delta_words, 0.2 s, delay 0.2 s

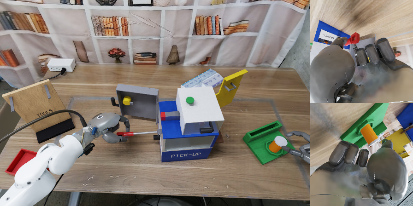R 522 705 362, -71 51 49, -60 -8 -79, 61, tips -64 -120 239, -61 -194 240, -21 -135 138, -1 -137 134, 13 -143 127. L -105 673 384, 47 88 3, -6 0 100, 13, tips -59 154 214, -60 178 215, -33 154 123, -15 157 118, 1 164 112. Camera 789, 0 78 63, 100 0 0

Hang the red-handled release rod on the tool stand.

R left 38 up 40 away 15 tipaway 5 ccw 2 tipright 7 open 2t500499500i500501500 L left 45 down 1 near 1 ccw 1 close 13t500499500i500500500
